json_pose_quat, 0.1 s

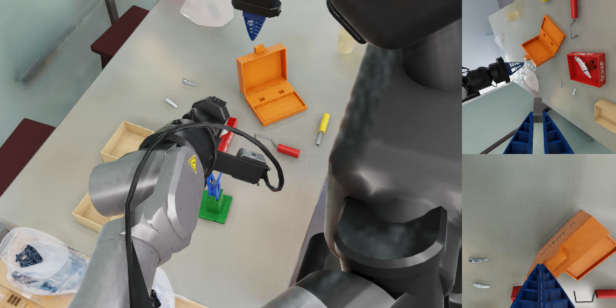R 380 -457 151, 1 10 -100, -100 0 -1, 0. L 297 -28 334, 5 -83 -56, 17 56 -81, 9. Camera 85 414 937, 22 -53 -82, -92 -38 0
{"right": {"position": [0.380, -0.457, 0.151], "rotation": [0.037, -0.708, 0.705, 0.031], "gripper": 0.000}, "left": {"position": [0.297, -0.028, 0.334], "rotation": [0.062, 0.065, 0.882, -0.464], "gripper": 0.009}}

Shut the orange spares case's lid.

{"right": {"position": [0.383, -0.470, 0.135], "rotation": [0.007, -0.706, 0.709, 0.005]}, "left": {"gripper": 0.000}}
